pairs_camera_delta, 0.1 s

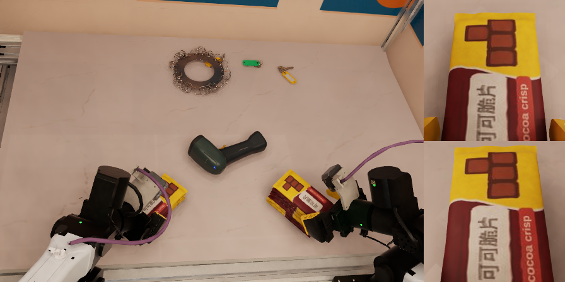R 231 140 950, -63 -5 77, 68 -52 52, 92. L -136 142 919, 36 -2 93, 78 56 -28, 65. Camera 887, 14 -58 -80

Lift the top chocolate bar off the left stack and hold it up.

R: position x=+0 y=-6 z=-5 rotation rx=+0.9 ry=-0.4 rz=+0.3 grip=+1 | L: grip=-41
